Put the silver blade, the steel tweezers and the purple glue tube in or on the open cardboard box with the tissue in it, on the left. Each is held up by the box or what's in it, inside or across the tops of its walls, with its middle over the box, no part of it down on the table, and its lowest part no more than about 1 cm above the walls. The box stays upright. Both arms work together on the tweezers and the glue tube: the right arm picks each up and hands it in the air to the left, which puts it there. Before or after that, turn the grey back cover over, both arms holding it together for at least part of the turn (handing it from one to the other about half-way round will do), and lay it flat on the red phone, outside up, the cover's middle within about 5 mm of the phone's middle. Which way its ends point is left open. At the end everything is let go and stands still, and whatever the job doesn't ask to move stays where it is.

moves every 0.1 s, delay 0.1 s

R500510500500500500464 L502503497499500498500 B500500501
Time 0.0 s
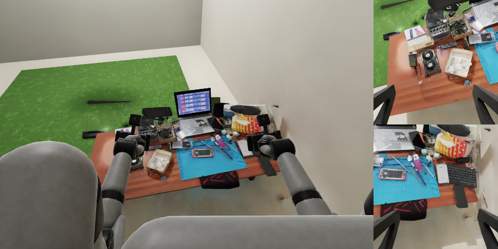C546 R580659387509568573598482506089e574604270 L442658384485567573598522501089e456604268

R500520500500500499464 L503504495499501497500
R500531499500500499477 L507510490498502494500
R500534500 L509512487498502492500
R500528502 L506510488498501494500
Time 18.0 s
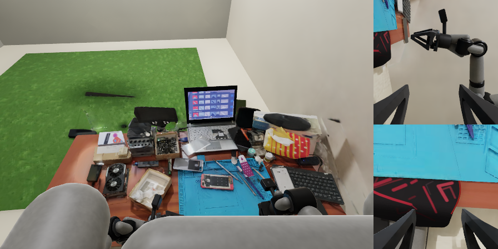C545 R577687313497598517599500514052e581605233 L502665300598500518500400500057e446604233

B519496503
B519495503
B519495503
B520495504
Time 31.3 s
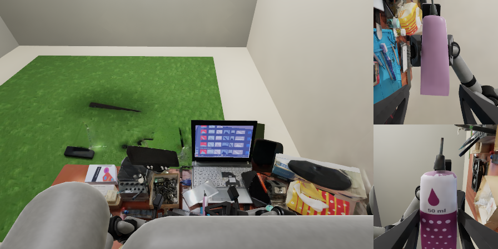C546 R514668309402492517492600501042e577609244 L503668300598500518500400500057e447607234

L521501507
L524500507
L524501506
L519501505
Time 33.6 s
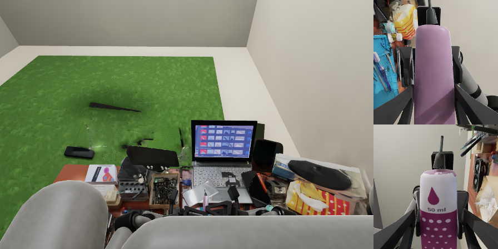C546 R515668309402491517491600501053e578609244 L517668304598500518501400498044e453609235

R529506495502498491496 L484500496509507508490
R530506494502497489500 L481501496511509510490
R530509492502496485494 L479501497512510510490
R530512490503495482500 L477504497513511511490
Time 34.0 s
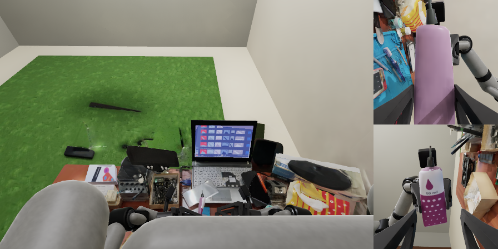C546 R526669308401502514503600505049e584606242 L511668302599510508512402486044e447607235

R528512490503495481500 L476505498514511511490
R528513490503495480500 L476506498514511511490
R528512490503495480495 L476507497513511511490
R528511490503495481495 L476506497513511511490
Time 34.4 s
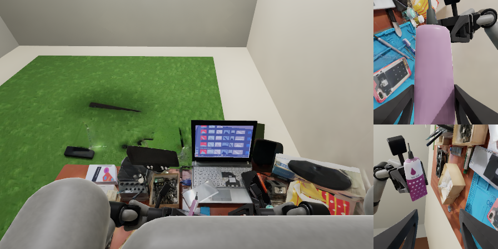C546 R537672306404526509527595512046e591603238 L502670301597526497523409466044e439602236

R529512490502495480494 L476506498513512511490
R528512490502495480500 L476506498513512510490
R528511491503494480495 L476506498513511510490
R528511490503494480500 L476507497514511511490
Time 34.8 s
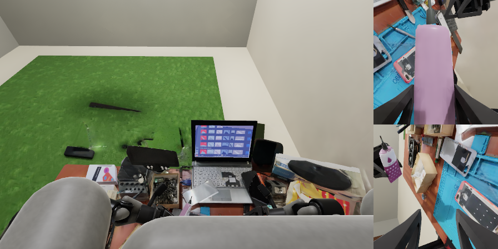C546 R548676303414551505550584519038e595599234 L493672300590541489529421446044e432598236

R529510491503495480500 L475508497514511511490
R529510491503495480500 L475509496513511512490
R529511490503495480495 L474509497513511512490
R528511490503495481495 L474507498513511511490
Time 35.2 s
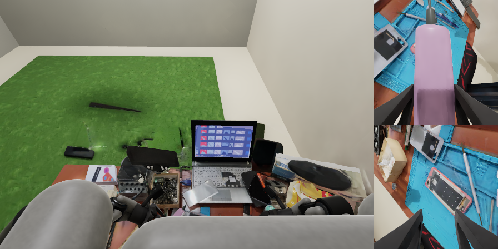C546 R560679301430572503570567527035e599596231 L484675298581557484530438428044e426592236

R529510491503495481494 L474508497513510512490
R529509492503495480500 L474509497513510512490
R529509492503495480500 L475508497513511511490
R529509492503495481500 L474508497513511511490
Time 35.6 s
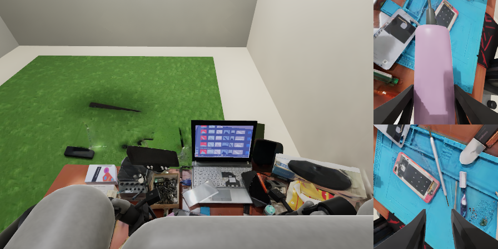C546 R571683298451587503582545535028e601594228 L475677297568572486527457414044e421587235

R530509492503495480495 L475508497513511511490
R530508493503495480495 L476508496512511512490
R526508493503495482500 L476508496512511512490
R524510492503495483500 L475507497513511511490
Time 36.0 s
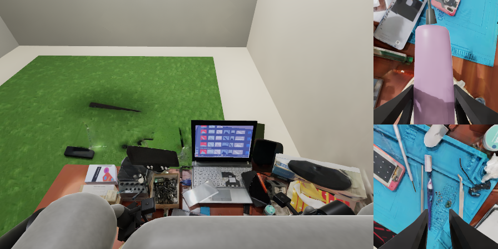C546 R583686297476597505588519543023e602592226 L465680296554584491519477404044e417582233

R518513492502496486500 L477509497512510510490
R514514494502497490500 L481511496510509509490
R509510498501499494500e504499504 L490507498506506505490
R507509500501500496500e504500507 L492506500504504503490e496495506
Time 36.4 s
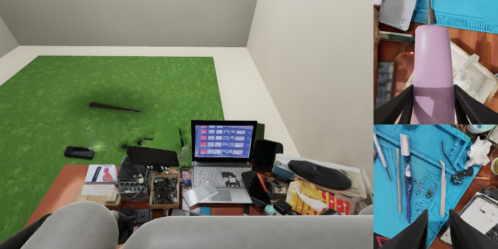C546 R590691293492600506588504547023e602592225 L457683295541591498508494401044e415578233

R504510502 L491506501504503503490e497496507
R506510503501499497500 L490507500503503503490
R504507503 L493504501502502502490
R502506504 L495504501
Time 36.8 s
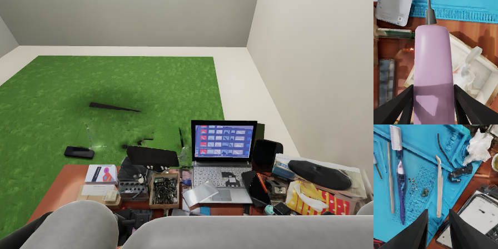C546 R591694292495600506588502548023e603592227 L456685295539592500504498400044e414577234

R503507503 L497504502
R502507502 L496505502
R502506502 L498504502501501501490
R501505503 L499502502e498499506
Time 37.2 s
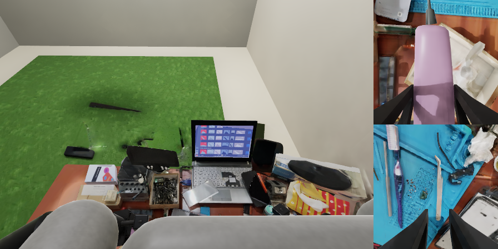C546 R591697292495600506588501548023e602593228 L454686295537593501504499400044e415577234

R502505504 L498501502e497497506
R502503503 L496500504
R502501503 L495501503
R501500503 L496501503
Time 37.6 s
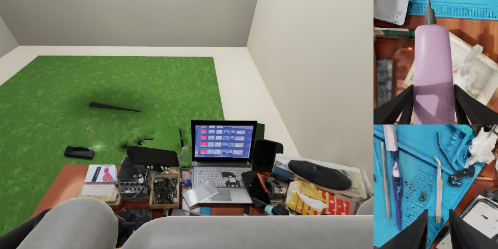C546 R591698292495600506588501548023e602593229 L456687294538593500503499400044e414577235

R501501502 L497501502
R502501502 L498500502
R502500502
R501501502
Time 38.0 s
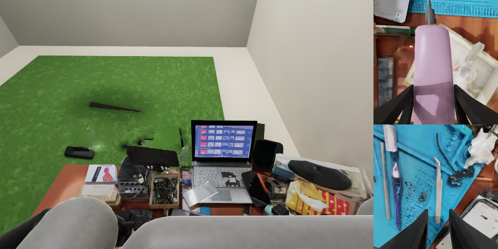C546 R591698293495600507588501548023e602593229 L455687294537593501503499400044e414577235

R501501501
hold
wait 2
R500507500 L499506503
R500513500 L499512504
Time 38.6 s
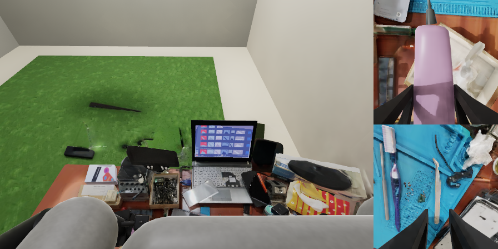C546 R591698293496600507588500548023e601594229 L454687295537593501503500400044e415578235

R499522501 L499521506
R498528503501501501500 L503528504499502499490
R498529503 L503529504
R497528503 L504526506
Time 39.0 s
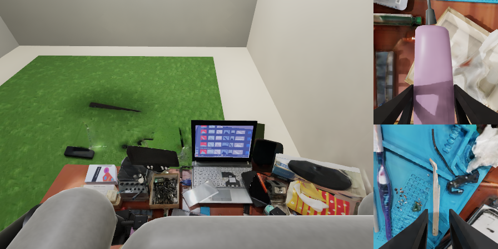C546 R592708293497600507588499548023e598597232 L452695298536593501502500400044e419585235

R497520503 L504520503
R497513503 L505515500
R496508503 L505510498
R496505501 L504506498
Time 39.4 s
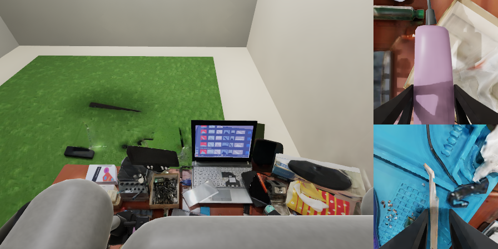C546 R593715294498600508588498547023e594600235 L451702299536593502503501400044e424591237

R496503500 L504504497
R497502500 L504503497
R497502500499500501477 L504503497499501499515
R497501499499500501477 L504503497499501499515
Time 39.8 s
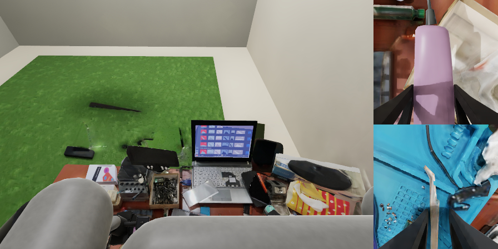C546 R592715294497600508588498547017e594601236 L452702299536593502503501400045e425591237

R497501499499500501490 L504503496499501499512
R498501499499500501493 L503502496
R498502499499500501493 L501502497
R499501500500500501493 L500502498
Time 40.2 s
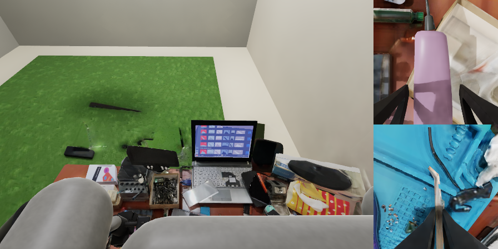C546 R592715294496600508588499547008e594601236 L452703299537593501502501400058e425591237

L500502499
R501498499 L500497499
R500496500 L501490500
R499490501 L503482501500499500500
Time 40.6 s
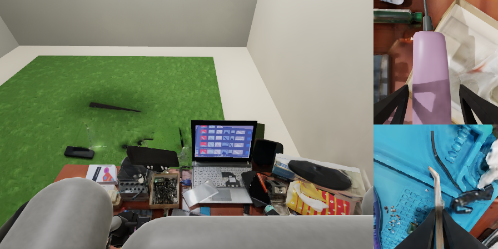C546 R591715295496600508588500548008e594600236 L453702299538593501501500400058e425591237

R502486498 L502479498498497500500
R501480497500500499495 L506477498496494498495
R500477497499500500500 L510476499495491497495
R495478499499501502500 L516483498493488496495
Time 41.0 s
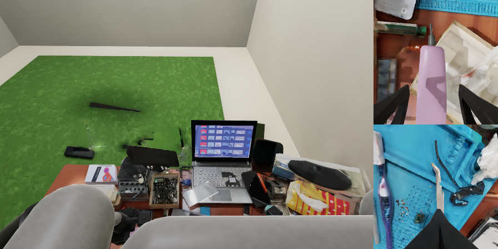C546 R590708295494599508588501547000e597598233 L456693299540592500508497400055e421586235

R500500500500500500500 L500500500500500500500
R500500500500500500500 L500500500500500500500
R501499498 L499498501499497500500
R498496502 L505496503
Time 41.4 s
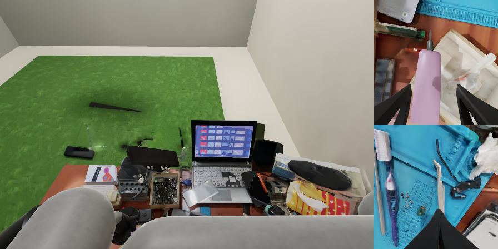C546 R589705295493600507588503547000e598597232 L458691298541591499513493401052e419585234

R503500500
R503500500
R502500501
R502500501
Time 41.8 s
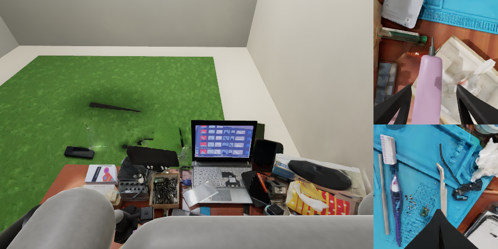C546 R589704295493599507588503547000e599596232 L459690299542591499514493401052e419585234

R503501500500500499519
R503502500500499499519
R505504499500498499519
R506506498501497498506
R507509497500497498500
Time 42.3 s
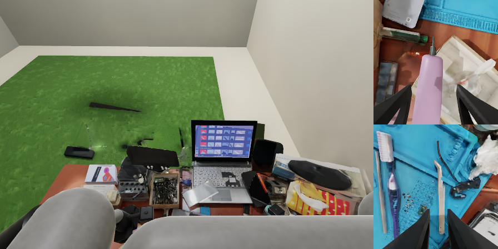C546 R590704295494600507588502548020e599596232 L459690299542591499514493401052e419585234

R505509498
R504507500501498499500
R502507502
R500509499
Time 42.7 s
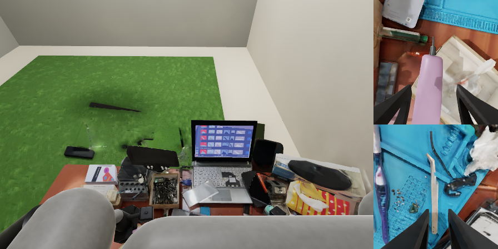C546 R593707294496600508586499550021e599596233 L458690299542591499514493401052e419585234

R501508499
R498505501
R498503502
R499502501
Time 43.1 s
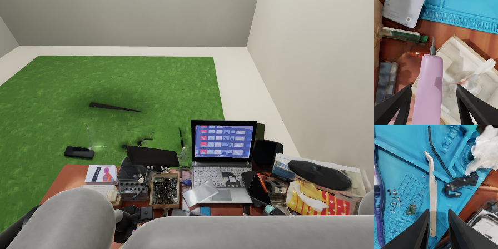C546 R594709294497600508586499550021e599597233 L458690299542591499514493401052e419585234

R498503500
R498503500
R498502500
R499501500
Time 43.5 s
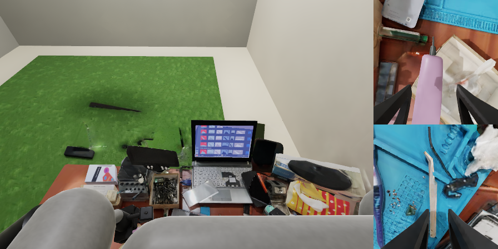C546 R593709294497600508586499551021e598597233 L458690299542591499514493401052e419585234

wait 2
R499503500
R498505500
R497508499
R496510499
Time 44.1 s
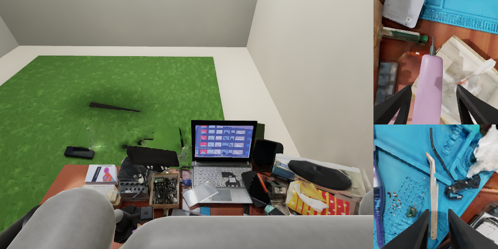C546 R593710294496600508586499551021e598597234 L458690299542591499514493401052e419585234

R498507500
R499507501
R499508501
R498508500
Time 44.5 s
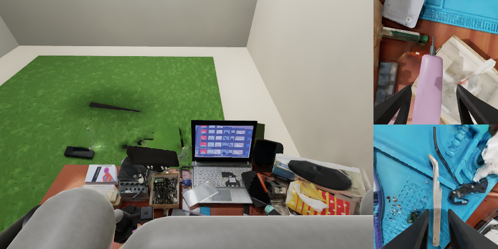C546 R592713293496600508586499551021e596599235 L458690299542591499514493401052e419585234

R498508499
R500508500
R501506501
R499504501
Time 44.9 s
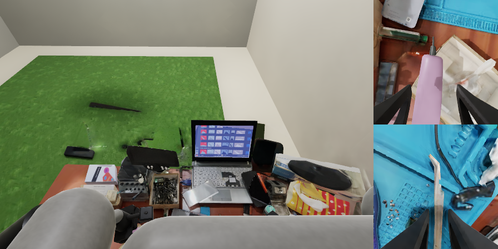C546 R592715293496600508586499551021e595600236 L458690299542591499514493401052e419585234

R500502501
R500502500
R500502500499500500478
R500502501499500500478
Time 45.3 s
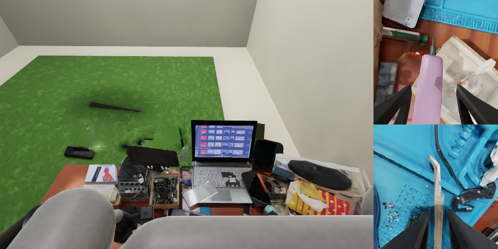C546 R591716293496600507586500551016e594600236 L458690299542591499514493401052e419585234

R501501499500500499490
R502500499500500499493
R501500497500500499493
R500501498500500499493
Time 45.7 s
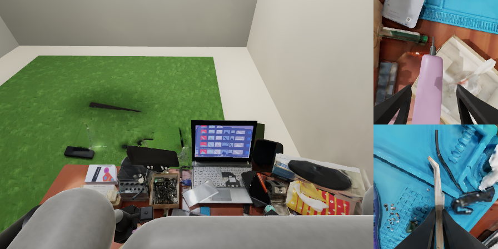C546 R591715294495600507586500551008e594600237 L458690299542591499514493401052e419585234

hold
hold
R500501498
hold
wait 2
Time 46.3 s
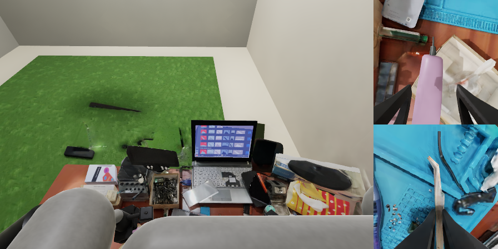C546 R591715294495600508586500551008e594600236 L458690299542591499514493401052e419585234

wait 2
R500498500 L500499500499498500500
R500496500 L501497500498497499500
R501490500 L505495500496494498500
R502485500 L508495499494491497500
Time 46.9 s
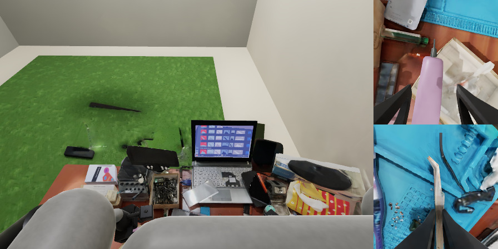C546 R590714294496600507586500552008e595599235 L459688300543590500517491402052e419584234

R501479501500501501493 L515494498492488495500
R501475501 L518493498491486494500
R492476502499502503493 L524494499491485493494
R485480502498503505493 L527496499490484493494
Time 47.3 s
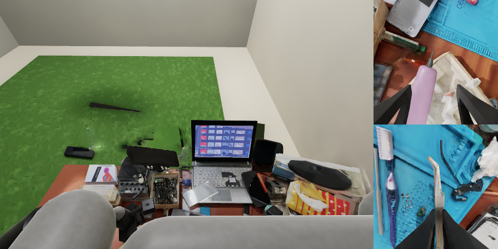C546 R589704294494600507586501551008e599596232 L464686299549587498533479408050e420585233

R475485506497505509493 L529496499490484493494
R469487509496506511493 L529495500491484493500
R479493508497505508493 L519497501495490496500
R475492514499505509493 L518499500495491496500
